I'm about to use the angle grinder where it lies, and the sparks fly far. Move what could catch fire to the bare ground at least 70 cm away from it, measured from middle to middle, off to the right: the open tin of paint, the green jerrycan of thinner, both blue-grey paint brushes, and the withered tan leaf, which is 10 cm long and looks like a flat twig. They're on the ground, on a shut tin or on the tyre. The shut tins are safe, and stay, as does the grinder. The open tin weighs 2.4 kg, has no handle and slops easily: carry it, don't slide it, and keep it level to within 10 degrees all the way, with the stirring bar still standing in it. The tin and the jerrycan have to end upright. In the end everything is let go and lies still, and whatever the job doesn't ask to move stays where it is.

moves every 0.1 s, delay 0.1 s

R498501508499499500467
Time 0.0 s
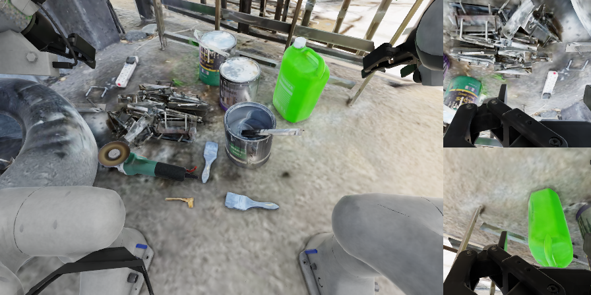C555 R594583361501589545400501500088e576535213 L412579366498588548400496503088e425536216

R495502517498497500467
R490504536496495499470
R485504554494492499481
R481505572491490499491
R479507586489488499500
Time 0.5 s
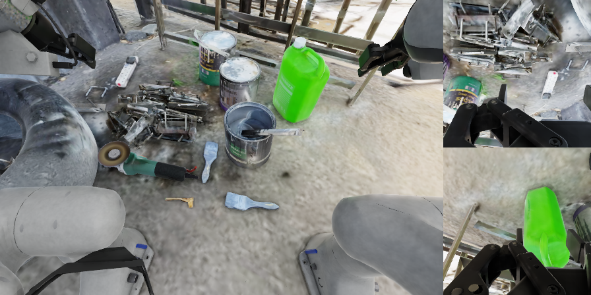C555 R591584367500590543400502495055e579529221 L412579366498588548400496503088e425536216

R478508595488487499500
R478509600488486498500
R478510602488486498500
R479510602488487499500
R480509595489488499500
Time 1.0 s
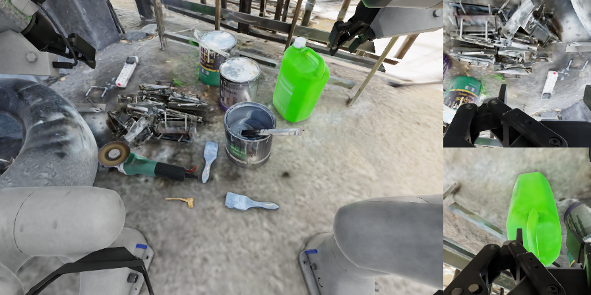C555 R582588396496595531402503479055e582511257 L412579366498588548400496503088e425536216

R482507587489488499500
R485504573490489499500
R487501562491491500500
R491498548493493500500
R493497537495495501500
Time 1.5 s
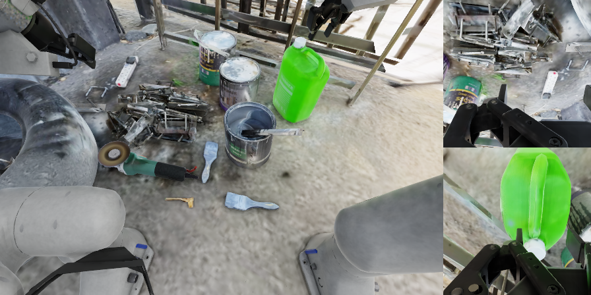C555 R576592423495598520406502467055e579511290 L412579366498588548400496503088e425536216

R496495523497496501500
R498494513498497501500
R499493506
R499493503
R500494501
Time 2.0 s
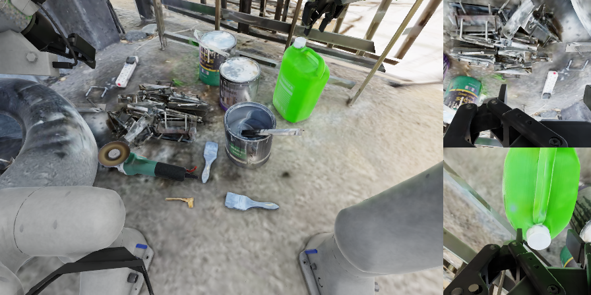C555 R574593430495598517407501464055e578513299 L412579366498588548400496503088e425536216

R500495501
R500495501
R500495501
R500495501
R500495501
R500495501
R500496501
R499498501
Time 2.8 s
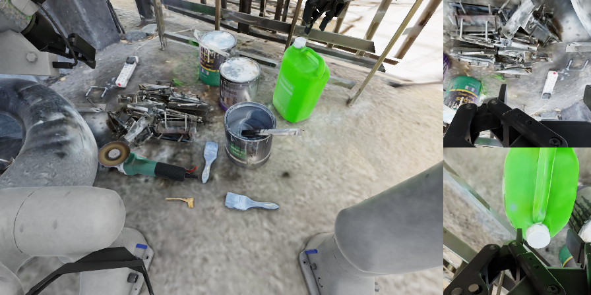C555 R575591430494598516407501463055e578513300 L412579366498588548400496503088e425536216

hold
hold
hold
hold
hold
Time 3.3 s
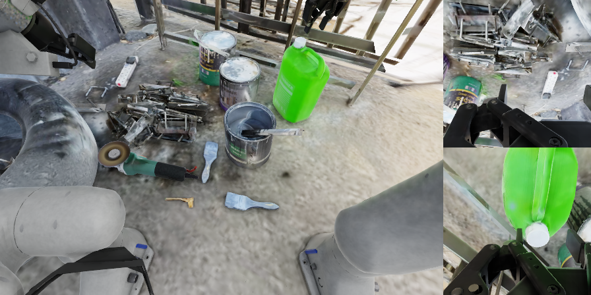C555 R574591430494599516407500463055e578514300 L412579366498588548400496503088e425536216

hold
R501508497497500499500
R502516494494500498500
R503527490491500496500
R505535489488500494500
R506537490489500494500
R507535493491500493500
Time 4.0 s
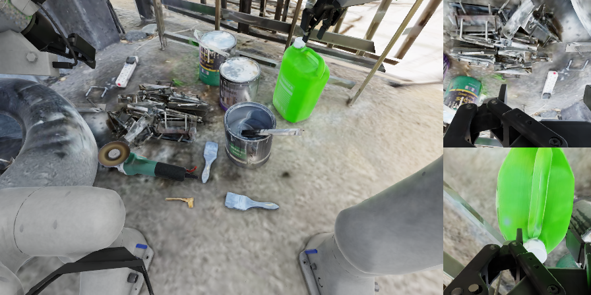C555 R574599427495600506408497462055e577515303 L412579366498588548400496503088e425536216

R506530497494500494500
R506526498497501495500
R505520499499501496500
R506516500500501496500
R505510501502501497500
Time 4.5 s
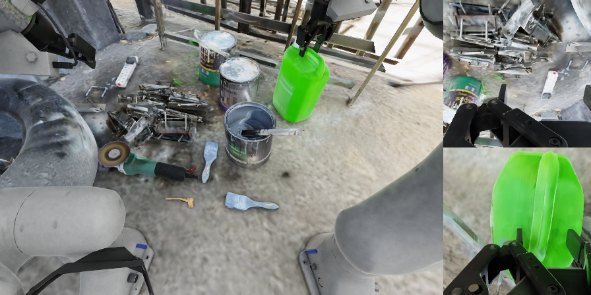C555 R574610425497600498408497461055e576517309 L412579366498588548400496503088e425536216

R505506501502501497500
R505503501503501497500
R505502501503501497500
R505502501503501497500
R505502501503501497500
R505502501503501497500
R505502501503501497500
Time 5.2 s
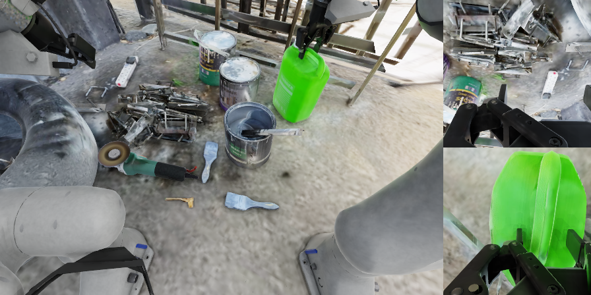C555 R574611425498600497408497461055e576517310 L412579366498588548400496503088e425536216

R504502500502502497500
R502502498
R500500497
R499499497
R499498497
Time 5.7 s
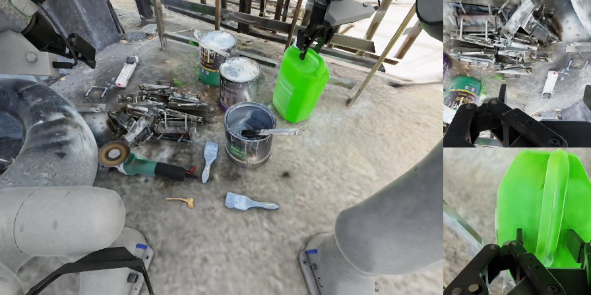C555 R576612426500600499408500462055e576517310 L412579366498588548400496503088e425536216

R499498497
R499498497
R499498497
R499499498
hold
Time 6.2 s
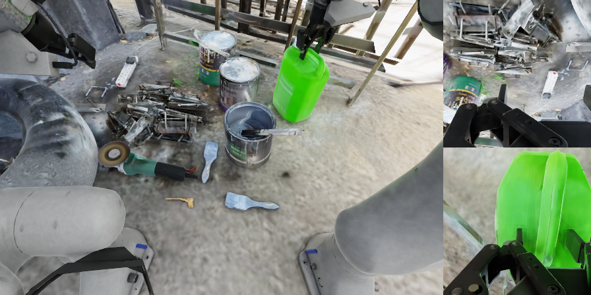C555 R576612425500600499407500463055e576517309 L412579366498588548400496503088e425536216

hold
hold
hold
hold
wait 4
R501500501500500500460
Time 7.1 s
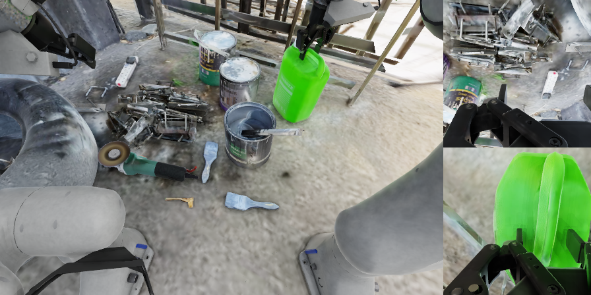C555 R575612425500600499407500462055e576517308 L412579366498588548400496503088e425536216

R501500501500500500460
R501500501500500500460
R501500501500500500460
R499500500500500501469
R497501499499500501479
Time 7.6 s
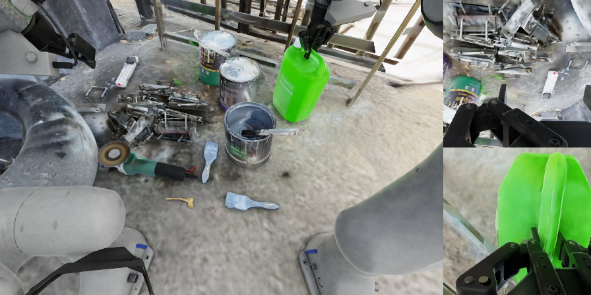C555 R576611425501600500407501463021e576517308 L412579366498588548400496503088e425536216

R498501500499500501479
R498501500499500501479
R498501500
R498501500
R498501500
R498501500
R498494502501500501490
R498488504502500501490
R498462510506499502490
R497436516509499502490
R498423516510499502490
R498411515510499502490
R502405508510500502490
R506404500509500502490
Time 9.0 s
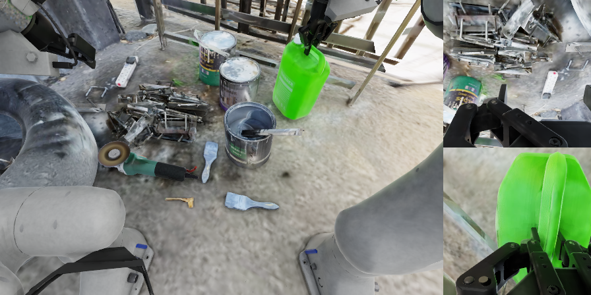C555 R576607427501600502407502462021e576516308 L412579366498588548400496503088e425536216

R515410486508500502490
R522418475508499501490
R533430461508499501490
R541440450508498500490
R550448440508498500490
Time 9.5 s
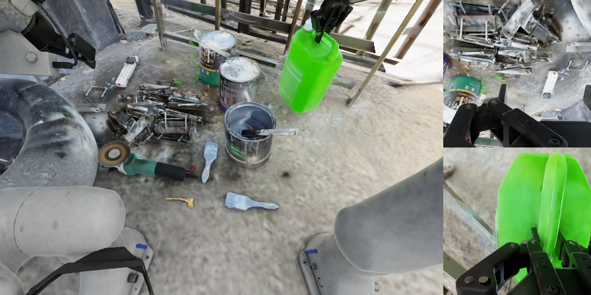C555 R581595422500600503407501464021e578514300 L412579366498588548400496503088e425536216

R556452435508498499490
R561454437509498499490
R564454442510498498490
R567453451511497498490
R570453459512497498490
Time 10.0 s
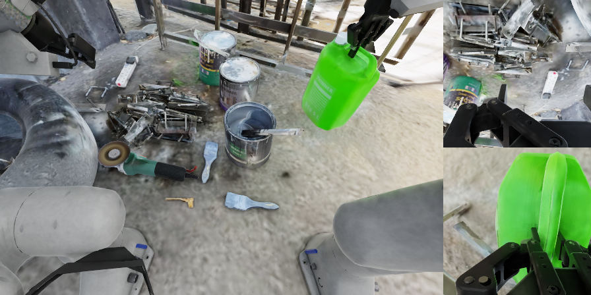C555 R602595399500600500407500464021e582510283 L412579366498588548400496503088e425536216

R573453468512497498490
R576453475512497498490
R578453480511497497490
R580453483511497496490
R581453485511497496490
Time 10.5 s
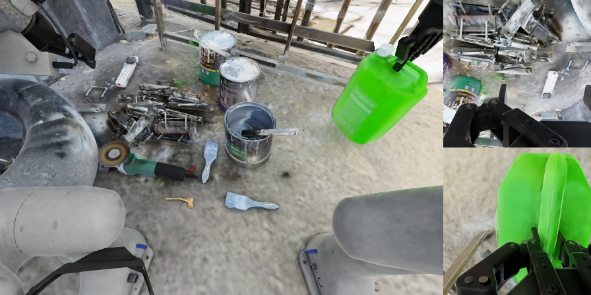C555 R626595385500600500407500464021e585509273 L412579366498588548400496503088e425536216

R582453486510497496490
R584452490510498495490
R587452494509498495490
R590451503508498494490
R592451510508497494490
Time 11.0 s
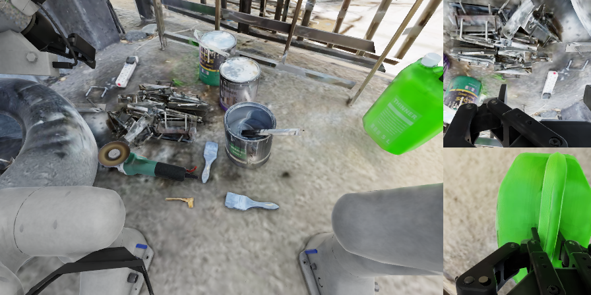C555 R656595373500600502407501464021e589510274 L412579366498588548400496503088e425536216

R592451521508497495490
R592451528508497495490
R590450535507498495490
R500500500500500500490
R500500500500500500490
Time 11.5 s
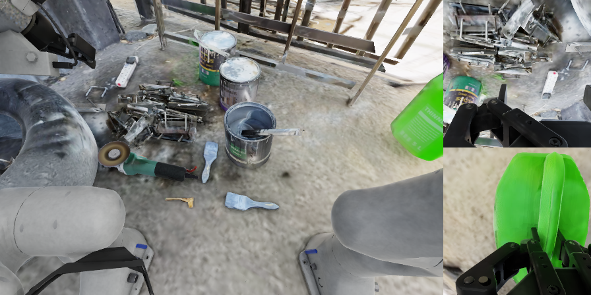C555 R677602370500600498406499465022e593511287 L412579366498588548400496503088e425536216

R502474505504500498490
R494462509507500498490
R493462509507499498490
R493462509507499498490
R494463508507499498490
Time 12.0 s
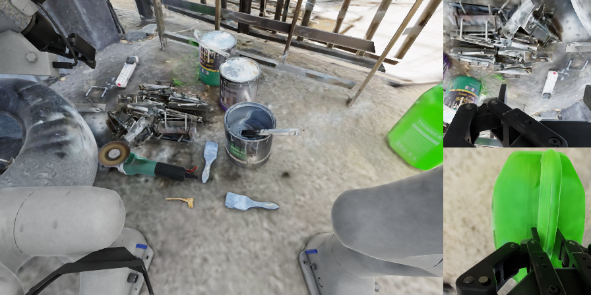C555 R676609368499600494406497465022e594512290 L412579366498588548400496503088e425536216

R495463508507499498490
R495463507507500498490
R495463507507500498528
R495463507507499498528
R495463507507499498528
R493472503505500500520
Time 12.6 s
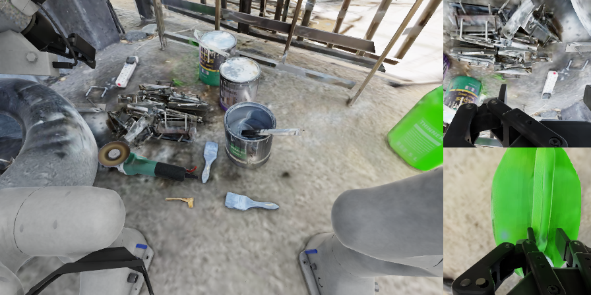C555 R677605369501600497406500465035e593512289 L412579366498588548400496503088e425536216

R492484499502500501510
R495493498
R496496498
R497497498
R497497498
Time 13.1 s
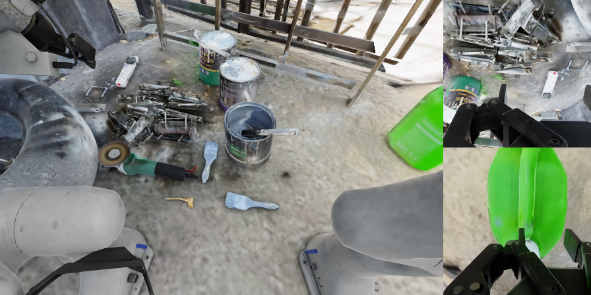C555 R676600370501600501406501465050e592511285 L412579366498588548400496503088e425536216

R497497498
R497497498
R497497498
R497500498501500500500
R498504500504500499500
R498506500505500499500
R498508500506500499500
R499507501505500499500
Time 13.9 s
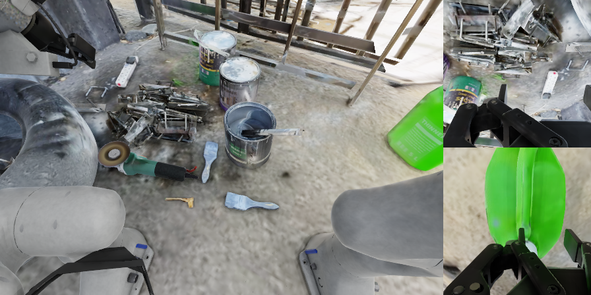C555 R675601370500600501406501465050e592511285 L412579366498588548400496503088e425536216

R500504501504500499500
R501502502504500499500
R501501502504500499500
R501501502504500499500
R501502502503500499500
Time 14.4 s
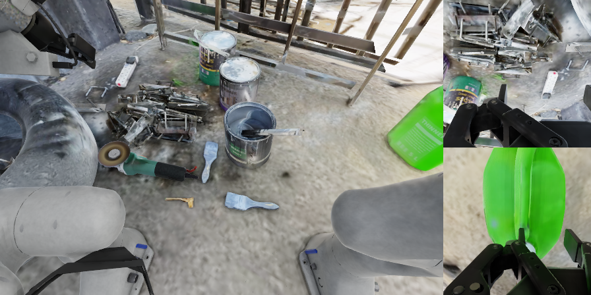C555 R675602370501600503406502465050e592511284 L412579366498588548400496503088e425536216

R501502502503500499500
R502502502503500499500
R502501502503500499500
R502501502503500499500
R502501502503500499500
R502501502503500499500
R502501502503500499500
R501501501
hold
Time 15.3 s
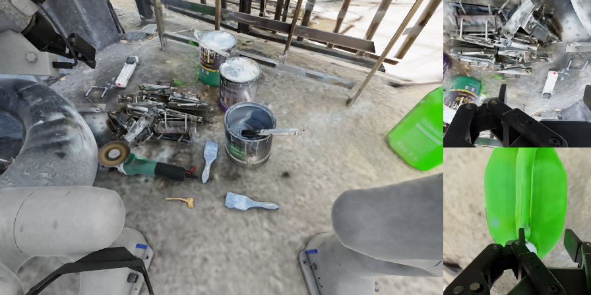C555 R675602370501600504406503465050e592511283 L412579366498588548400496503088e425536216

hold
hold
hold
hold
hold
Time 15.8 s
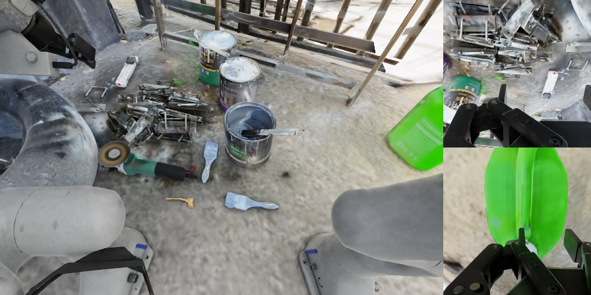C555 R675602370502600505406503465050e592511282 L412579366498588548400496503088e425536216

hold
R500492501
R499483501499500501500
R489470501497501503500
R478459500495502504500
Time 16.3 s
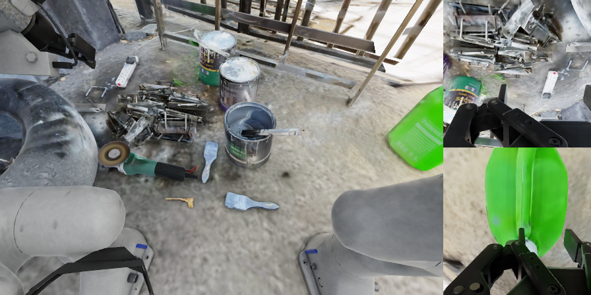C555 R674601370501600506406503465050e592510281 L412579366498588548400496503088e425536216

R454469501493503505500 L503492500499499499463
R434484502492503505500 L505483500497498498463
R419502501491503504500 L524491499494496496466
R413514498490503503500 L544502499491494495475
R411520495490504503500 L566520499489493494484
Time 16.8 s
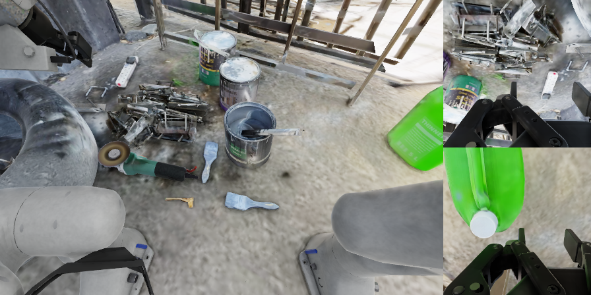C555 R654594374494600502406495467050e589510276 L414578366499589546400498502062e425535217

R411522493490504503500 L581533499488493493493
R413521492490504502500 L587541498487492492500
R413520492491504503500 L589546497487492492500
R412520494491504503500 L589546497487491492500
R411519495492504504500 L589545499488491492500
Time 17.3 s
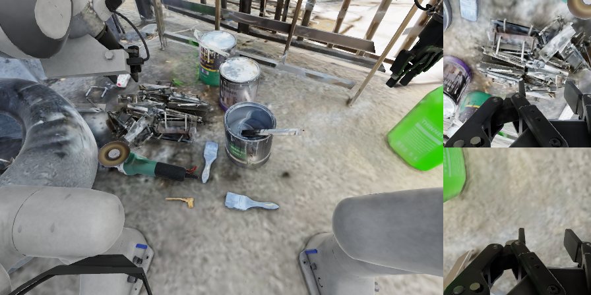C555 R620603376488599493405487471050e586509271 L442590364502594533400505493050e426529224

R412520496492504504500 L589546500488491492500
R413520498492504504500 L590545501488491491500
R414521499492504503500 L590545502488491491500
R415522502493505503500 L591545503488491491500
R416524505493505503500 L585545504488492492500
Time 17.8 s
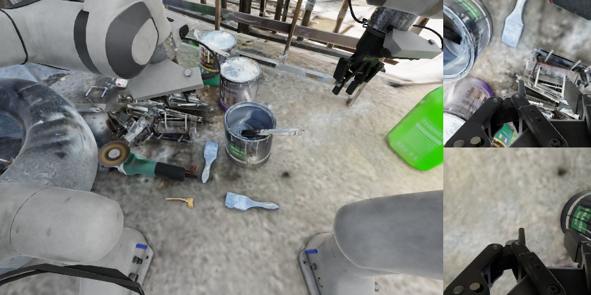C555 R585610375481597485406478475050e583509272 L473608362508598520402511482050e428518240

R416525506493505503500 L580545506488492492500
R424529506493504502500 L567541508489493493500
R431531505493504502500 L557538510491494493500
R446533503493503502500 L543529510493495494500
R457534501494503502500 L533522509495495495500
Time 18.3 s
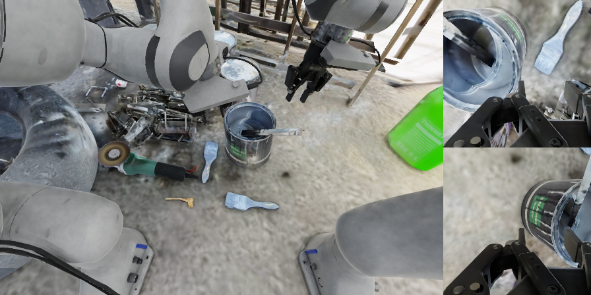C555 R553618376475595479406471480050e580509278 L495624363513599509405515474050e433511262

R471530500495503501500 L523512506497496496500
R480525500496503500500 L516504505498497497500
R489516500497502499500 L511499503
R494509501 L509496502
R496505502 L507496502
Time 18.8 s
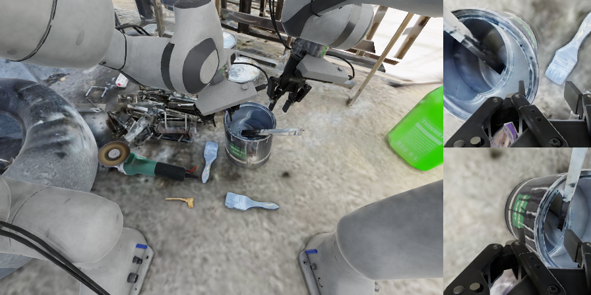C555 R544627375473593476407469483050e577510285 L501629365515599505406516471050e436510273

R497503502 L507496501
R497503502 L507496501
R497503502 L506496501
R497503502 L506496501
R497503502 L506497501
R498503502 L506497501
R499502503 L506497501
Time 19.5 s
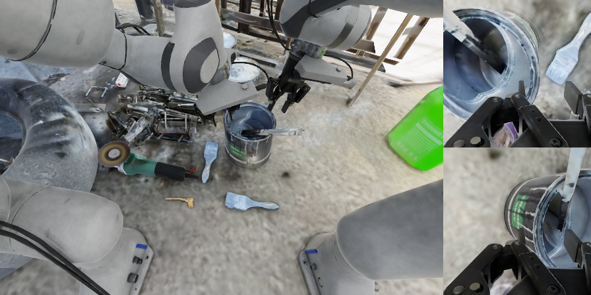C555 R543628375474593476406469484050e577510286 L501629365516599505406516471050e436510273

R501501503 L506497501
R502500504 L506497501
R502499503 L506497501
R501498503 L504498501
R501498503 L502499501
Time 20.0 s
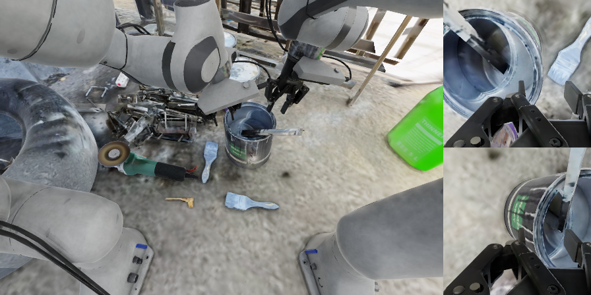C555 R543628375474593475406470484050e577510286 L502628365516599505406517470050e436510273

R501498503
R501498503
R501498503
R501499502
hold
hold
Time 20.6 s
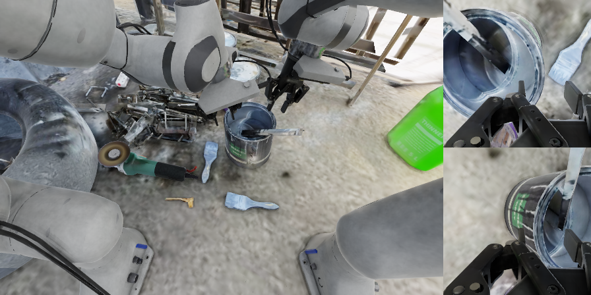C555 R543628376474593476406470484050e576510287 L502628365517598505406517469050e436510273

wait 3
R500507498 L503507499
R499515497 L506515498
R498523496 L507523497500500500494
R498528495 L506529497500500501494
R498531494 L503532497
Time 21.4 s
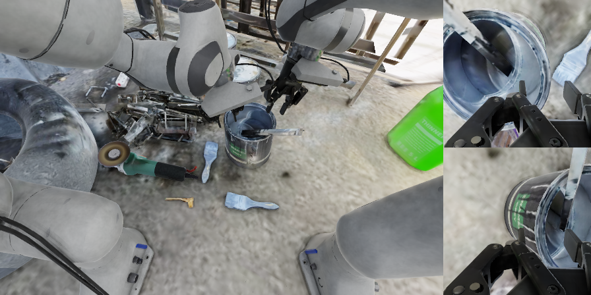C555 R542631376474593475406469485050e576510289 L505631365518598505407518469046e437510276

R498530494 L500532499
R498525494 L497527500
R499521495 L496522500
R500513495 L495514500
R500508496 L495508500
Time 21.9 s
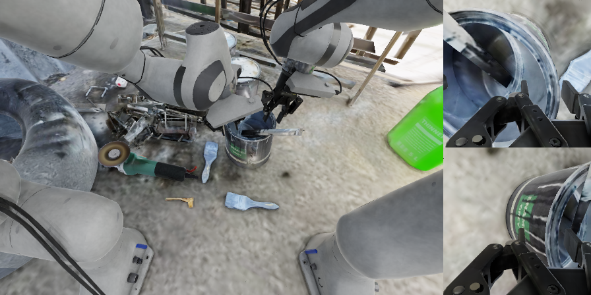C555 R541640375474593474406470486050e574512294 L507641364518598504407518468044e438510284

R500504496 L494504499
R500502497 L494502499
R500502496 L494501499
R501502496 L494502499
R501502496 L494502499
R501502496 L494502499
R501502496 L494502499
R501502496 L494502499
R500502496 L494501499
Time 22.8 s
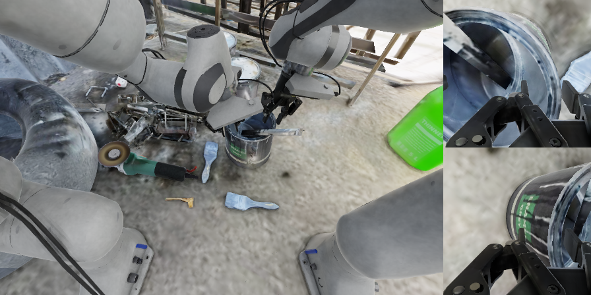C555 R541642375474593474406470486050e574512294 L507642365518598505407518469044e439510285

R500500497 L495501499
R500498497 L497500499
R499497498 L497499500
R499497498 L498499500
R499497498 L498499500
R499497498 L498499500
R499497498 L498499500
R500497498 L498499500
R500498499 L498499500
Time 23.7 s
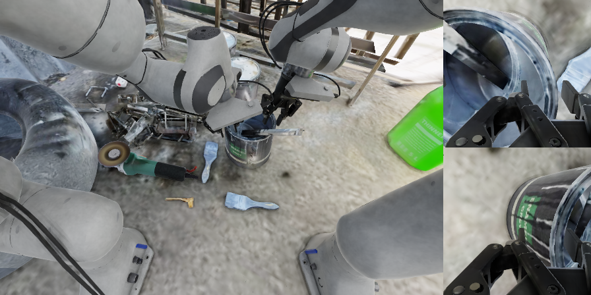C555 R541642374474593475406469484050e574512294 L506643364516599505406517469044e439510285

R501498499 L498499500
L498499499
L499499499
L499498500
L499498500
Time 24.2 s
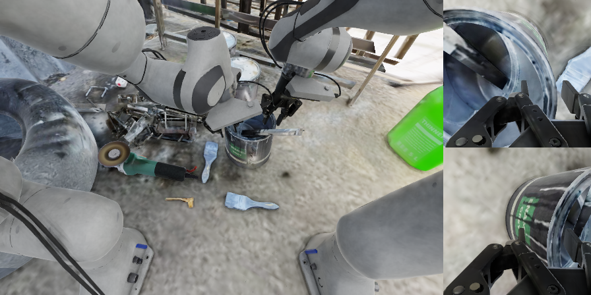C555 R541642374474593475406469484050e574511293 L506643364516599505406517469044e439510285

L499498500
R501501501499500501460 L499498500500500500460
R500501501499500501460 L499498500500500500460
R500501500499500500460 L499498500500500500460
R500501500499500500464 L499498500500500500468
R502502500499500499474 L499498500500500500477
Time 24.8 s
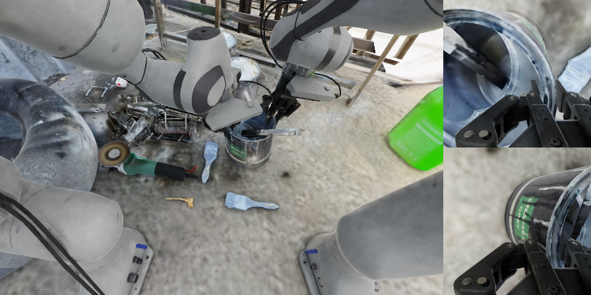C555 R541641374473593476406469484026e575511293 L505643364516599505406517469021e439510285

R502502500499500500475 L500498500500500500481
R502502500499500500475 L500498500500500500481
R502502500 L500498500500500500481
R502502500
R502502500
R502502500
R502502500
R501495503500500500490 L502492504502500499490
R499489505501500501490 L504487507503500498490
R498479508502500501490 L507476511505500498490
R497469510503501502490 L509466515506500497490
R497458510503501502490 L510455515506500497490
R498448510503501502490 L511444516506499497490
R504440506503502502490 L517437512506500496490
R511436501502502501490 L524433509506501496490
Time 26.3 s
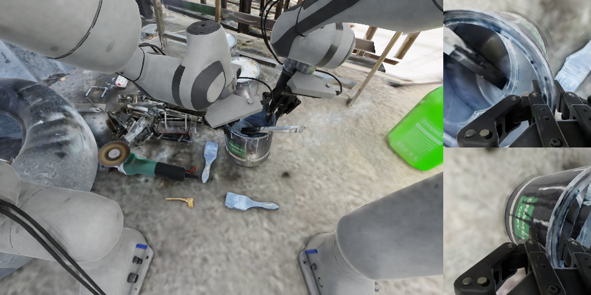C555 R541638374472593476407468484026e575511290 L505639365515599506406516470020e438510282

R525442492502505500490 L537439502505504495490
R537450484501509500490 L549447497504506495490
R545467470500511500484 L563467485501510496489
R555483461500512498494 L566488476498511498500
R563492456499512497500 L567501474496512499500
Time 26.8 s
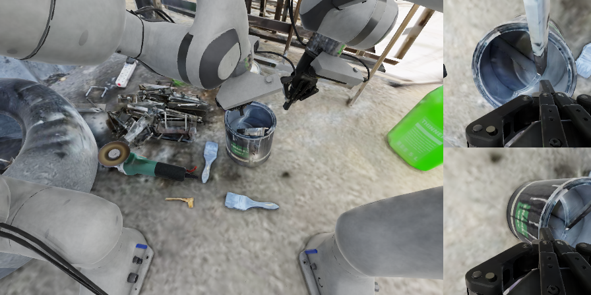C555 R551622372467593481407465490000e580509277 L517619365519597513405522478000e437510272

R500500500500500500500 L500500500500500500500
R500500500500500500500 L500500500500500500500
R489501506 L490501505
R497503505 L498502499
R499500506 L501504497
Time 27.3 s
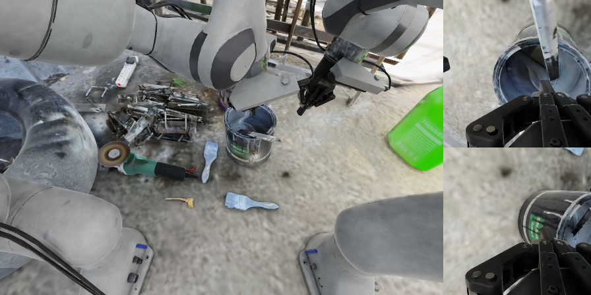C555 R559622367465592482407464495000e582509270 L523617362520597514404522481000e437510272

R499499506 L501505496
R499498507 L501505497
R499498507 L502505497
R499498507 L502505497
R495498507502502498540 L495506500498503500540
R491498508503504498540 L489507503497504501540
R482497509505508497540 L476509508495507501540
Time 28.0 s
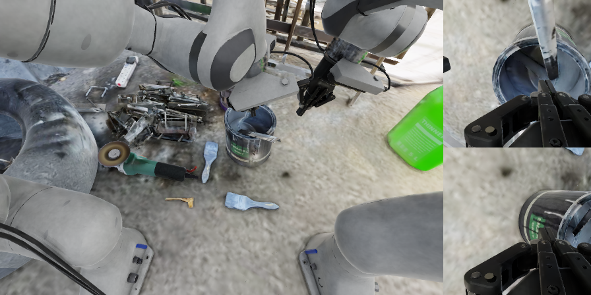C555 R559622367465592483407464495008e582509270 L523617362520597514404522481007e437510271

R474496509507512496540 L466510513493509502539
R467497506510515495532 L460511516492510501530
R465497503511516495522 L458511517492511501522
R469502500510514496512 L464518514492510501513
R475507498508511497500 L471525511492510500505
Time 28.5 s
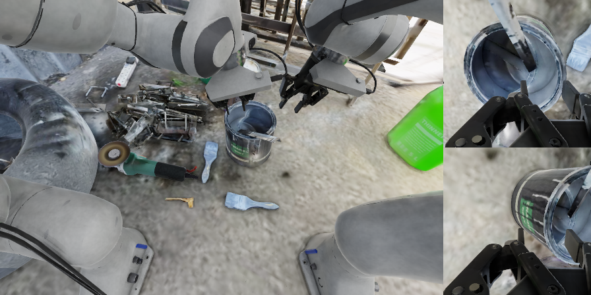C555 R550622372468595495405468505053e581509268 L509619368517598507402518488048e435510273

R484511498505508498500 L485528506494508500500
R490514498503505498500 L495530502495505499500
R494510498502503499500 L502523501496504499500
R495506499501502499500 L505516502497503498500
R495503500 L505511503498503498500
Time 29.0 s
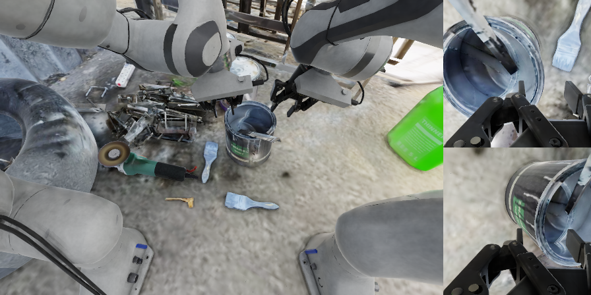C555 R545626372470595502405470509054e580509265 L502625369515599502401515493050e435509277

R495501501 L505508504499502498500
R495501501 L505507504499502498500
R495501501 L505507504499502498500
R495501501 L505507504499502498500
R497501500 L505507504499502498500
L505507504499502498500
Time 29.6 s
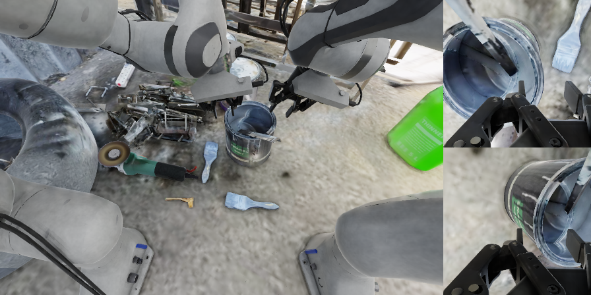C555 R544627372470595503405470510054e580509265 L502626369515599501401515493050e436509278

L505506504
L505505503
L504502503
L503500503
L503499502
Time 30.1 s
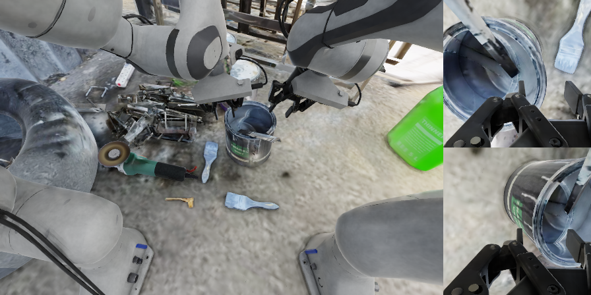C555 R544627372470595503405470510054e580509265 L503628370516599500401516495050e436510280

L502498502
L502499502
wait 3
R500508499 L501508502
R499517498 L502516503
R498526498500500500494 L502524503500500500494
